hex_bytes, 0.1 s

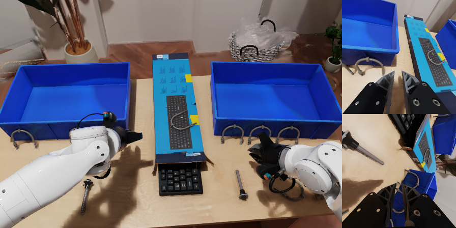R 247 714 426, -34 74 58, -49 -66 56, 15. L -140 713 483, 15 73 66, 98 -20 -1, 14. Camera 796, 0 78 62, 100 0 0

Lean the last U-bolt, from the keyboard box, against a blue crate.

7E57AE7AF82283D8E5D3981F88682C7E77E1866D63
